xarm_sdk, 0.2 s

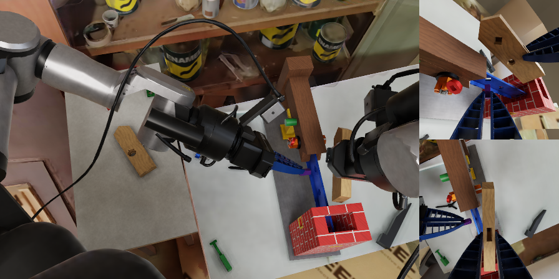R 458 -60 210, 23 16 -96, 56 -83 -1, 18. L 427 7 136, 44 -82 -36, -46 -55 70, 9. Camera 152 -21 775, 29 28 -91, 69 -72 0
right.set_servo_cartesian([458.2, -60.0, 209.5, -179.4, -16.2, 33.9])
right.set_gripper_position(148)
left.set_servo_cartesian([427.1, 7.0, 135.8, 117.6, -38.3, 10.1])
left.set_gripper_position(75)

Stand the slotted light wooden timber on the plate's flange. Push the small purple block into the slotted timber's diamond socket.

right.set_servo_cartesian([458.3, -62.8, 204.6, -179.4, -16.1, 33.4])
right.set_gripper_position(0)
left.set_servo_cartesian([432.0, 4.5, 136.6, 118.3, -38.9, 8.8])
left.set_gripper_position(0)
